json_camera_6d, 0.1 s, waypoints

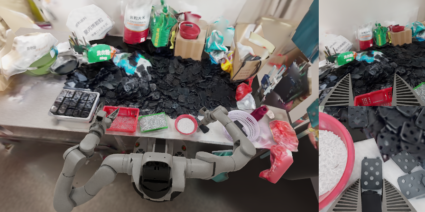R 353 148 1487, -20 31 93, 77 -53 35, 50. L -313 7 1081, 10 -59 80, 95 29 10, 98. Camera 1346, 1 -54 -84
{"right": {"position": [0.353, 0.148, 1.487], "rotation": [-0.601, -0.788, 0.135, 0.774, -0.531, 0.346], "gripper": 0.050}, "left": {"position": [-0.313, 0.007, 1.081], "rotation": [0.296, -0.751, -0.590, 0.950, 0.294, 0.103], "gripper": 0.098}}

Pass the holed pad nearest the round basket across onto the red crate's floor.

{"right": {"position": [0.357, 0.143, 1.480], "rotation": [-0.608, -0.783, 0.131, 0.766, -0.537, 0.353], "gripper": 0.045}, "left": {"position": [-0.307, 0.004, 1.092], "rotation": [0.309, -0.744, -0.592, 0.948, 0.293, 0.125], "gripper": 0.074}}
